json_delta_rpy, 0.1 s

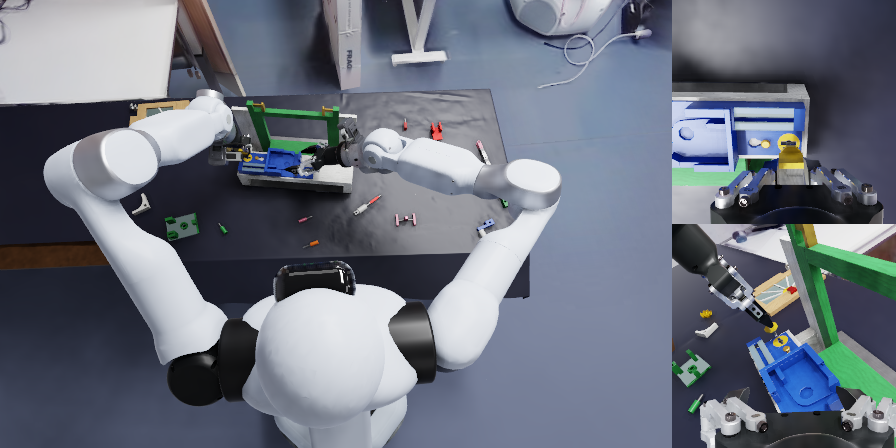R 545 60 143, 28 79 -55, 78 -52 -34, 89. L 596 210 137, 28 -3 -96, 14 99 1, 25. Camera -28 -21 1167, 34 -2 -94, -9 -100 -1

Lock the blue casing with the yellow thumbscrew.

{"right": {"grip": 1.00}, "left": {"position": {"x": 0.1, "y": -0.5, "z": -2.7}, "rotation": {"roll": 0.0, "pitch": 0.1, "yaw": -0.2}, "grip": 0.00}}
